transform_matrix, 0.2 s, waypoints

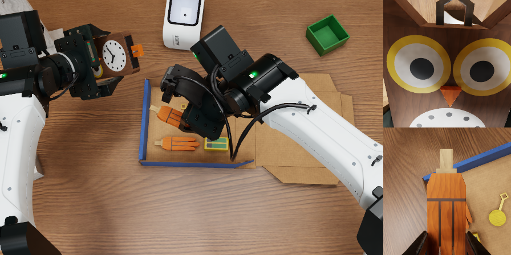R 299 72 172, 2 54 -84, 91 -36 -21, 29. L 410 211 226, 56 -52 -65, 82 23 52, 77. Camera 35 39 905, 32 3 -95, -1 -100 -4
right matrix: 0.414 0.910 0.017 0.299 0.762 -0.356 0.541 0.072 0.499 -0.211 -0.841 0.172; gripper: 0.029
left matrix: 0.122 0.820 0.559 0.410 0.825 0.230 -0.517 0.211 -0.552 0.524 -0.648 0.226; gripper: 0.077

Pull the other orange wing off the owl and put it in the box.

right matrix: 0.085 0.996 0.032 0.303 0.909 -0.091 0.407 0.080 0.408 -0.005 -0.913 0.096; gripper: 0.019
left matrix: 0.119 0.812 0.571 0.406 0.826 0.239 -0.511 0.210 -0.552 0.532 -0.642 0.236; gripper: 0.056
